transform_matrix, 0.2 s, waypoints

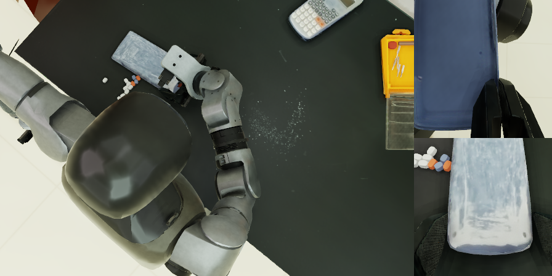R 215 146 10, -10 70 -71, 99 13 -1, 75. L -35 227 -15, -2 -50 -86, -100 -3 4, 1. Camera 25 -114 1053, 13 11 -99, 65 -76 0
right matrix: -0.084 0.991 -0.103 0.215 0.701 0.132 0.700 0.146 0.708 -0.013 -0.706 0.010; gripper: 0.075
left matrix: 0.041 -0.999 -0.018 -0.035 -0.863 -0.027 -0.505 0.227 0.504 0.036 -0.863 -0.015; gripper: 0.001

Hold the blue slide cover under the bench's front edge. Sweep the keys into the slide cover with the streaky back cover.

right matrix: -0.110 0.987 -0.116 0.195 0.710 0.159 0.686 0.144 0.696 -0.007 -0.718 0.007; gripper: 0.062
left matrix: 0.054 -0.998 0.011 -0.032 -0.862 -0.052 -0.505 0.228 0.505 0.018 -0.863 -0.015; gripper: 0.000
